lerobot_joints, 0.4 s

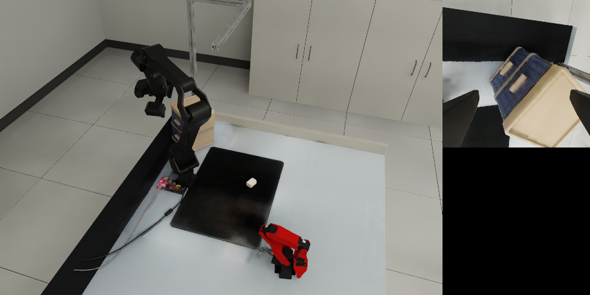R joints 55 66 72 -86 16 -42, 149 127 209, 33 -1 -94, 94 10 32, 86. Camera -892 -420 986, 73 23 -64, 31 -95 0
{"j1.pos": 54.9, "j2.pos": 65.6, "j3.pos": 71.6, "j4.pos": -85.6, "j5.pos": 16.0, "j6.pos": -42.0, "grip.pos": 100}

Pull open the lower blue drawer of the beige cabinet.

{"j1.pos": 72.7, "j2.pos": 72.7, "j3.pos": 58.6, "j4.pos": -80.7, "j5.pos": 21.2, "j6.pos": -58.5, "grip.pos": 100}
